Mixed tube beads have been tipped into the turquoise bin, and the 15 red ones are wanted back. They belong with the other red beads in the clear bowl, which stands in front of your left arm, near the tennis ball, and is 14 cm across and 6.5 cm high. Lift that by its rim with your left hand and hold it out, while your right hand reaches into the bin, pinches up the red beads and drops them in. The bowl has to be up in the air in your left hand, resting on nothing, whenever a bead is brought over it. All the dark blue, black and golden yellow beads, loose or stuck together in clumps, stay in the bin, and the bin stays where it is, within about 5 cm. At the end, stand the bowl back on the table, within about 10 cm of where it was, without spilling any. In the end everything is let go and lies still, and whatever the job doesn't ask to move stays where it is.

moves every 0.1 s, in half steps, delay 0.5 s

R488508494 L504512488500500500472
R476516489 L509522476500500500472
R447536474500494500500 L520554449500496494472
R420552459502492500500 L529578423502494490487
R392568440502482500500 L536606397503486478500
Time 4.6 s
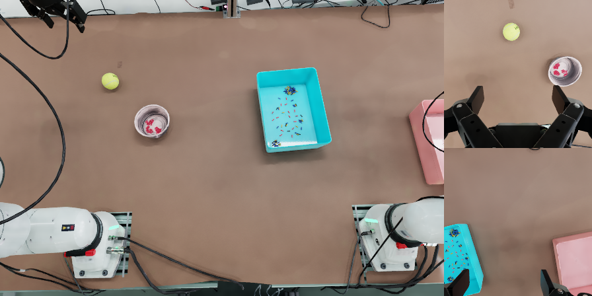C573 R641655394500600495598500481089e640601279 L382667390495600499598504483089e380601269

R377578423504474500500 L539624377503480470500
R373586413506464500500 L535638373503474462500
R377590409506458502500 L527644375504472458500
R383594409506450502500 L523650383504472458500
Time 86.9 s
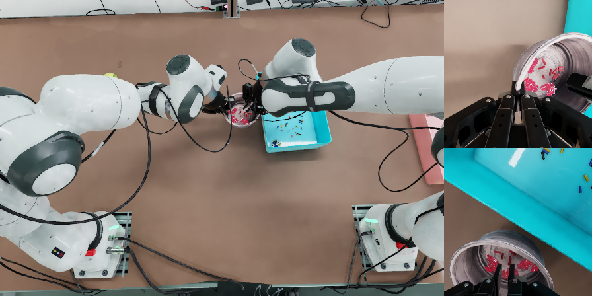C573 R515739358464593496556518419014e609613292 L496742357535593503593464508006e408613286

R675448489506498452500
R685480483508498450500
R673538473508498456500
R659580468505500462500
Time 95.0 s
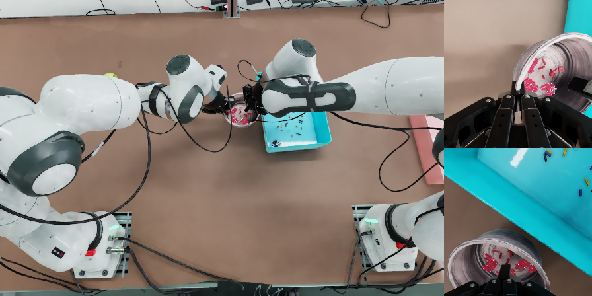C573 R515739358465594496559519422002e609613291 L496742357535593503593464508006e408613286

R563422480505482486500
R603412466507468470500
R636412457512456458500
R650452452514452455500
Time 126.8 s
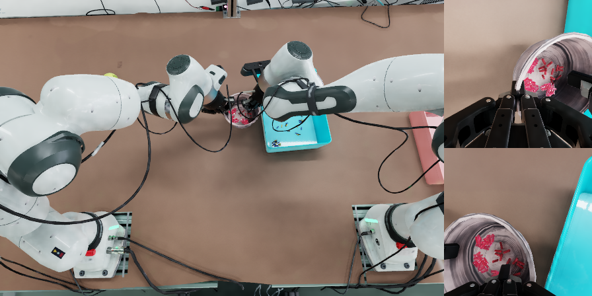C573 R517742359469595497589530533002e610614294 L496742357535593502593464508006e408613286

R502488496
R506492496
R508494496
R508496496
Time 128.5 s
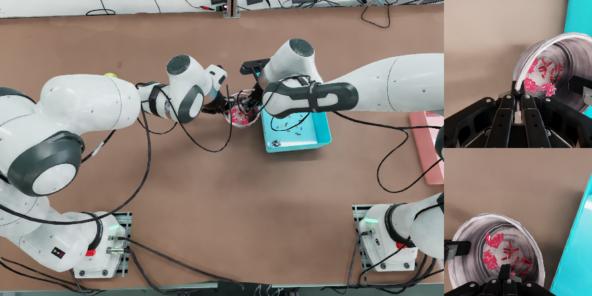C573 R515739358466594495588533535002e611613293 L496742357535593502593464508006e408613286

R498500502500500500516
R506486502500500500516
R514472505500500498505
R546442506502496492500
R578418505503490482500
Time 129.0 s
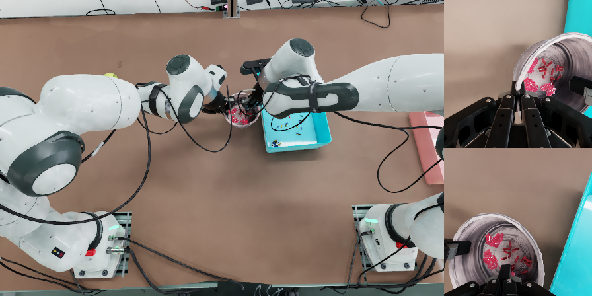C573 R515739358466594495588533535002e611613293 L496742357535593502593464508006e408613286

R624412509505480468500
R661414516510474454500
R681460519512472450500
R685504519512474450500
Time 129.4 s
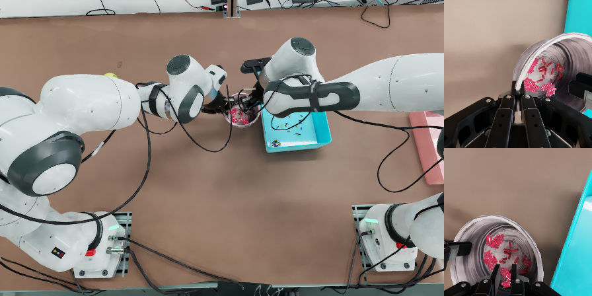C573 R516737359466594496588533535018e612612292 L496742357535593502593464508006e408613286

R661572516509480462500
R640620515507486472500
R604650514505490482500
R573664517504492488500
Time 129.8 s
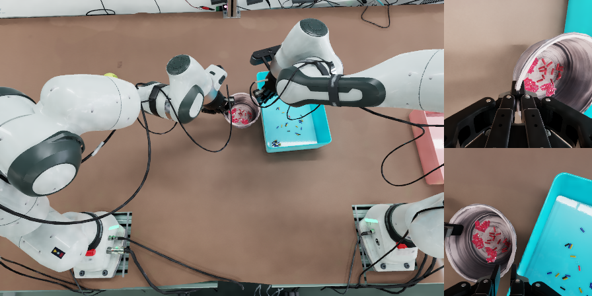C573 R531725360479598494588521543018e618607286 L496742357535593502593464508006e408613286

R541654518504494492500
R521642519502496494500
R507614520502496496500
R503590522504496496500
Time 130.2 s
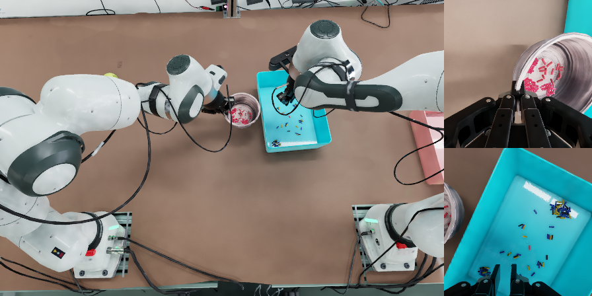C573 R554732361496600497586505551018e622605283 L496742357535593502593464508006e408613286

R501564524504496494500
R501548524504496494500
R499534524504496494500
R497528526504498494500
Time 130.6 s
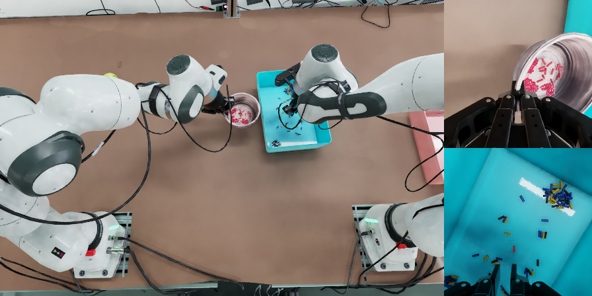C573 R562753360498600496585503552018e619609291 L496742357535593502593464508006e408613286

R497526526504498494500
R497526526504498496500
R495524526504498496500
R497524524504498494500
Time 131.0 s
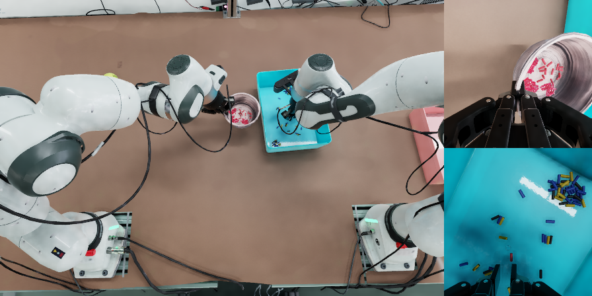C573 R562762360498600496585504553018e616613296 L496742357535593502593464508006e408613286

R497522524504498494500
R497520524504498494500
R495518524504498494500
R495518524504498494500
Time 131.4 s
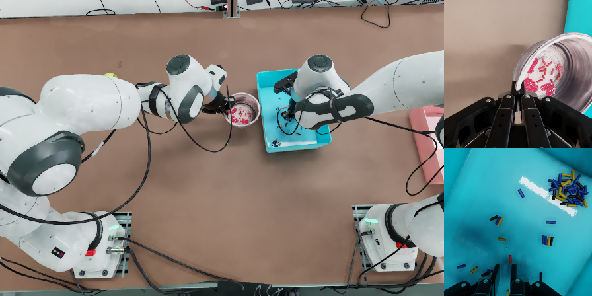C573 R562764360498600496585504553018e616613297 L496742357535593502593464508006e408613286

R495516520
R495514514
R496508506
hold
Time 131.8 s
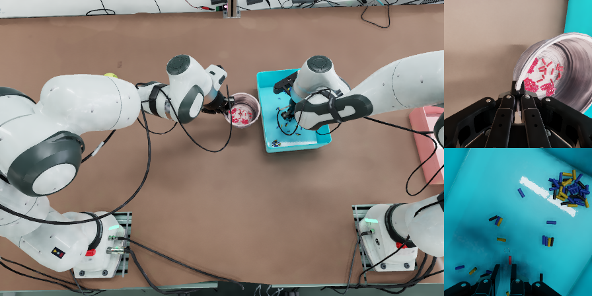C573 R562765360498600496585503553018e615614298 L496742357535593502593464508006e408613286

hold
hold
hold
hold
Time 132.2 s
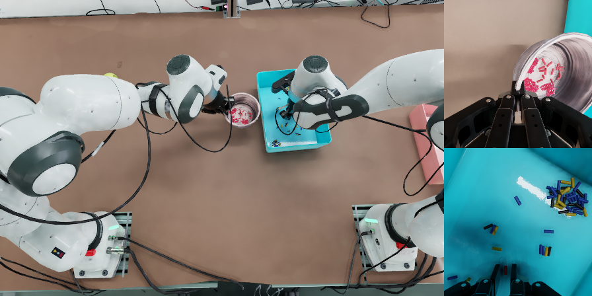C573 R562767363500600498584501554018e614616300 L496742357535593502593464508006e408613286

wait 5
R502502498500500500482
R502502498500500500482
R502502498500500500482
R504500500
R504484500
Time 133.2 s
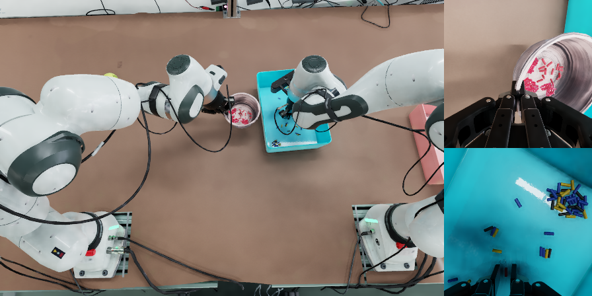C573 R562767363501600498584500553018e613616300 L496742357535593502593464508006e408613286

R504468500
R500424500
R496382500
R480332497
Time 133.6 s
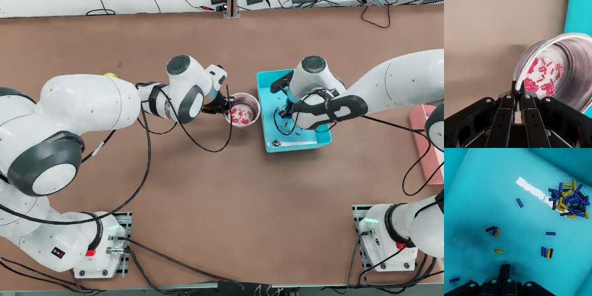C573 R561767363501600498584500554002e613616299 L496742357535593502593464508006e408613286

R466300491500500504498
R435296481499500514498
R409308472497502524498
R373354467495500536498
R349398464492496542498
R337460466490494544498
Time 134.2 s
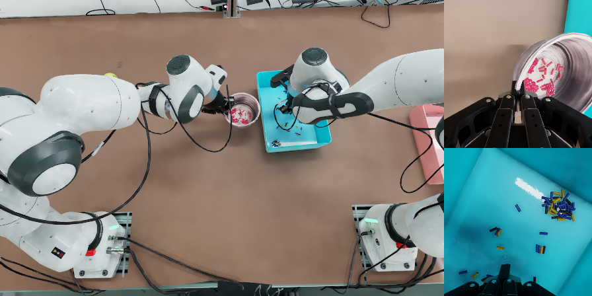C573 R560756365502600499584499554002e616612295 L496742357535593502593464508006e408613286

R333508471492494546498
R353544482495496538498
R376568489495496530498
R410560496495496520498
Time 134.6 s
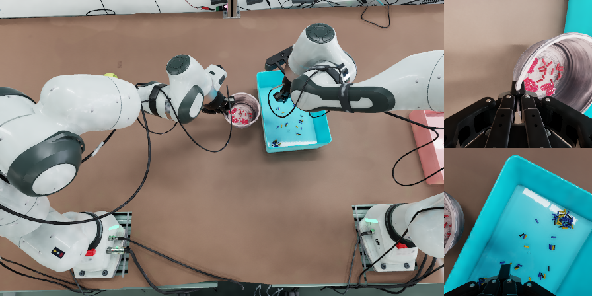C573 R546731363492600500585507552002e620606285 L496742357535593502593464508006e408613286

R432544499495496514498
R454514502498496512498
R466490503498496510498
R474476501500496510498
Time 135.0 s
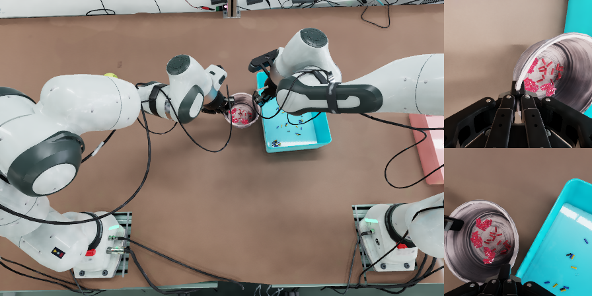C573 R525731359473596498582524552002e616608287 L496742357535593502593464508006e408613286

R478470497500496508498
R480472495498496508498
R482474493498496508498
R486478493498498506498
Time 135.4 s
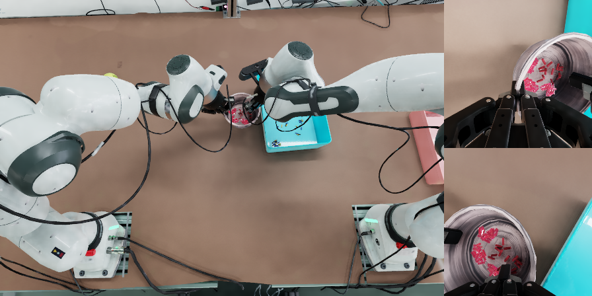C573 R518742358470595496581527552002e611613294 L496742357535593502593464508006e408613286

R494484494
R502488494
R506492494
R506494496
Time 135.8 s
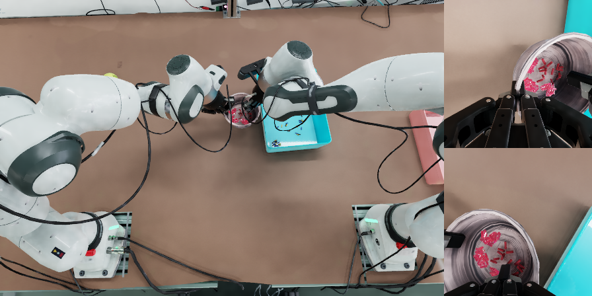C573 R516741359468595496580529552002e611614295 L496742357535593502593464508006e408613286

R506496498
R506500498
R506502500
R506504500
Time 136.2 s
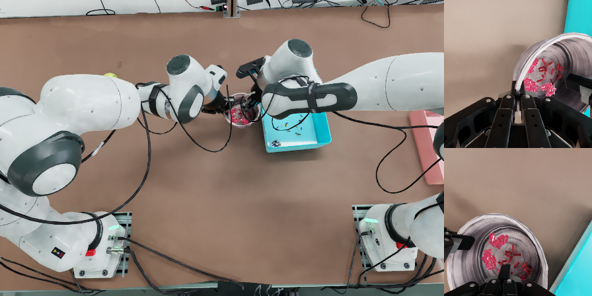C573 R514739359466594496579531553002e611614294 L496742357535593502593464508006e408613286

R506504500
R506504500
R504502500
hold
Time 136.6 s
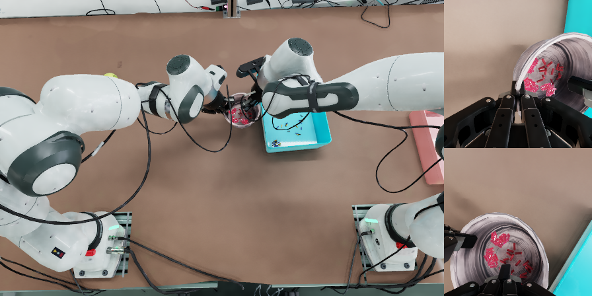C573 R514738358466594495579531553002e611613294 L496742357535593502593464508006e408613286

hold
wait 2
R500498500502500500520
R500498500502500500520
R504484502502500500520
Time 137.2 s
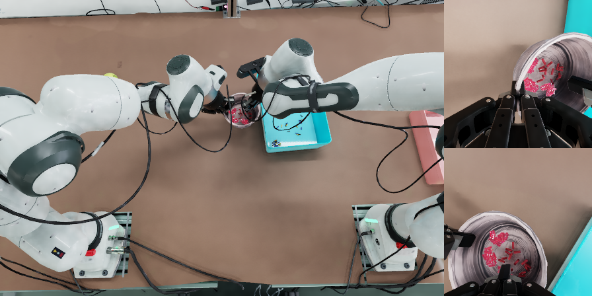C573 R515739358467594495579531553002e611613294 L496742357535593502593464508006e408613286

R508472502502500500508
R532444503500500494500
R556420504500500488500
R586414505501500482500 L490500500
R608416506503500476500 L478500499
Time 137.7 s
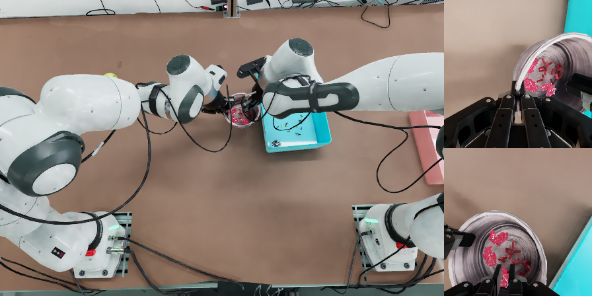C573 R515739358467594495579531553018e611613293 L496742357535593502593464508006e408613286

R612438506503500476500 L452500498
R604460506503502480500 L426500497
R580480505503502486500 L390496492
R562494506502500488500 L364488487
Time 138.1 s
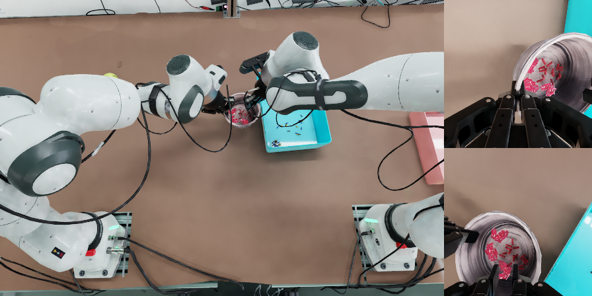C573 R518731359468595495579530553022e614610290 L496742357535593502593464508006e408613286

R540502506504498490500 L345484482
R524504505504498492500 L333482477
R514504507504496494500 L329484473
R510502508504496494500 L331486471
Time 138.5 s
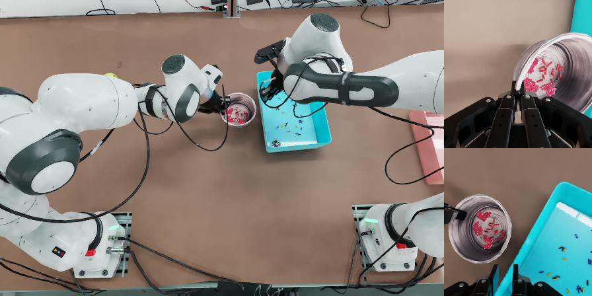C573 R532720360475597495581524553022e621604282 L491744358536593502593464508006e406612286

R508502510504496494500 L333488469
R508500510504496494500 L337490470
R506500508 L337494472
R504500506 L339496472
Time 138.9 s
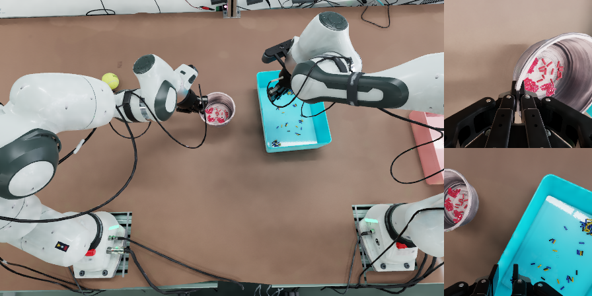C573 R537720359477597495583522552022e623603279 L470744359536593502593464508006e398608282

R500500504 L343502474
R500498504 L347506474
R498498502 L365516475
L383522477
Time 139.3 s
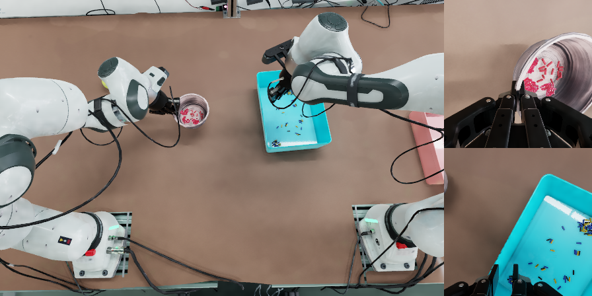C573 R538720360479598496582520554022e623603279 L445744358535593503593464508006e391604276

R496498502 L419532479
L445538482
L474540487
L488542492
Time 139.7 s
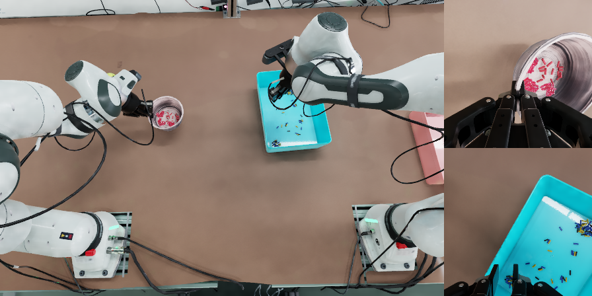C573 R539720360480598497582519555022e623603279 L421747356535594503593465508006e386602273

L494536496
R498504500 L496528500
R498504500 L500520504
R498504500 L502514506
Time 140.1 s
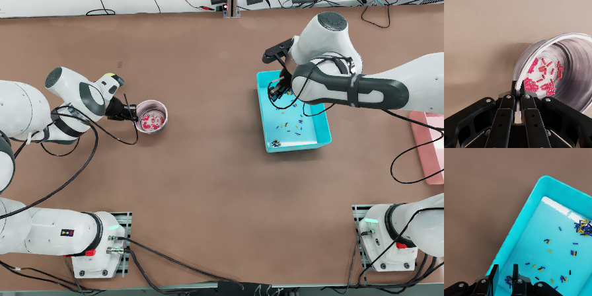C573 R539720360480598497582519554022e623603279 L407751354535593503593465508006e383602274

R498504500 L504510508
R498504500 L504508508
R498504500 L504508508500500500535
R498504500 L504506508500500500535
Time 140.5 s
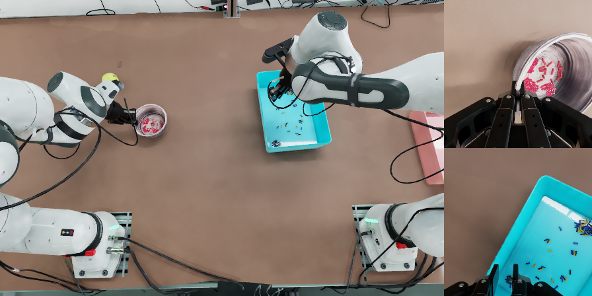C573 R539720360480598497582519554022e623603279 L406756353535594502593465508006e383603278

L504506508500500500535
L504506506500498500523
L500496504500498500511
L494486502
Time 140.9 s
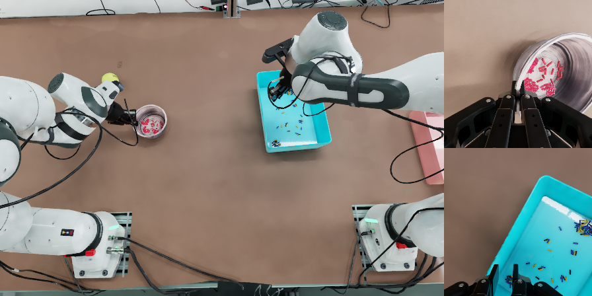C573 R539720360480598497582519554022e623603279 L406756353535594502593465508006e383604279

L486462499
L476440497
L466414493
L459392486
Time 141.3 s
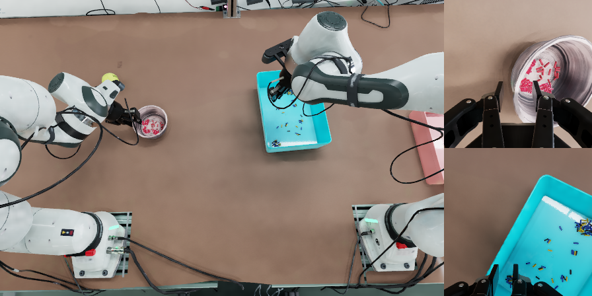C573 R539720360480598496582519554022e623603280 L406756353535594503593465508041e383604279

L459390480
L461396474
L467422469
L473444465
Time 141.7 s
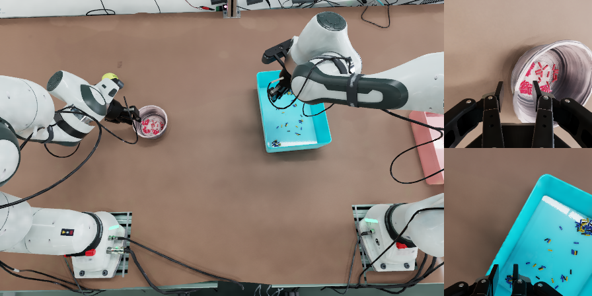C573 R539720360480598496582519554022e623603280 L405754355535593504593464507041e383603277

L479468465494500504500
L483482465494500504500
L483490469494500504500
L483494469494498506500
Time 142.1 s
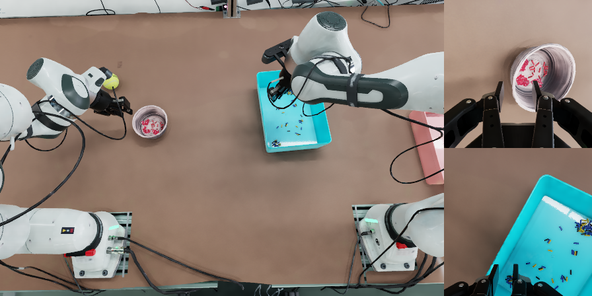C573 R539720360480598496582519554022e623603280 L401740357537593505593463507041e381600267

L485492471494498506500
L485492471494498506500
L487490475
L491490482
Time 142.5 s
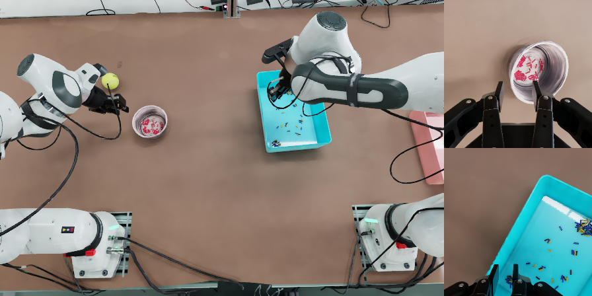C573 R539720360480598496582519554022e623603280 L400736357538593505592462507041e380599262

L494492490
L498498496
L500502500
L502504502
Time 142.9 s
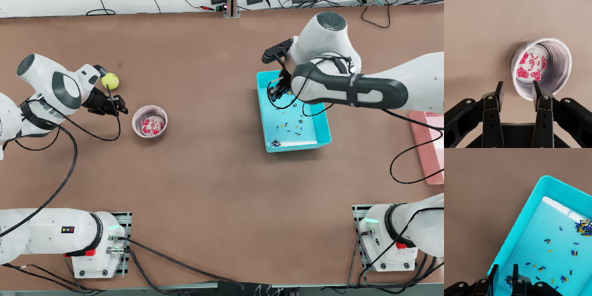C573 R539720360480598497582519554022e623603280 L399736355536593503593464508041e380599261

L502504504
L502504504
L502504504
L502504504
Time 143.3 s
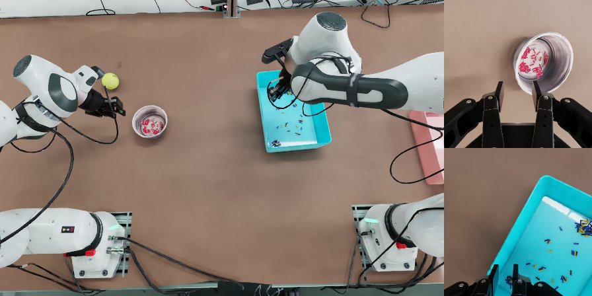C573 R539720360480598497582519554022e623603280 L398734353535594503593465509041e380598257

L502504504
L502504504
L502504504
L502504504
L502504504
L502504504
L502502506
L502500506
L502498506
L502498506
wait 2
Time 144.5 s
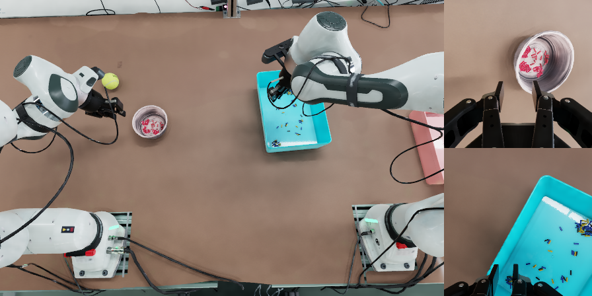C573 R539720360480598497582519554022e623603280 L398735352535594502593465509041e380598258

hold
hold
hold
hold
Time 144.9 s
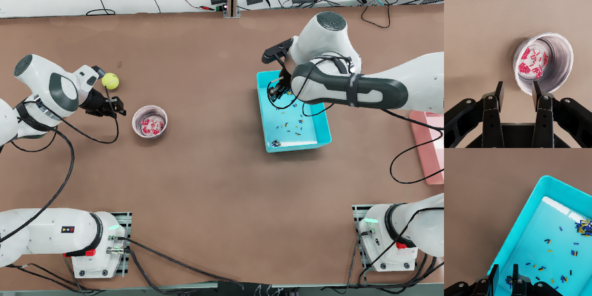C573 R539720360480598497582519554022e623603280 L398735353535594502593465508041e380598258

done
